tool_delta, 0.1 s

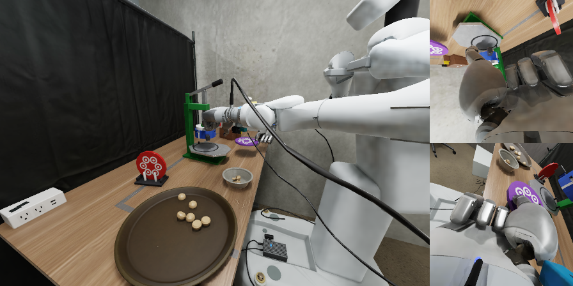R 252 312 891, -72 12 -68, -16 -99 -1, 8, tips -15 -149 239, -14 -164 239, -3 -140 142, 17 -141 135, 35 -148 125. L -7 180 651, -24 87 43, -89 -37 25, 93, tips -73 113 223, -75 225 223, -30 149 127, -9 151 124, 10 157 116. Camera 407, 0 34 94, 100 1 0

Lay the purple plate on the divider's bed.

R495507539500504501492 L500500500500500500502t500500500i500499500
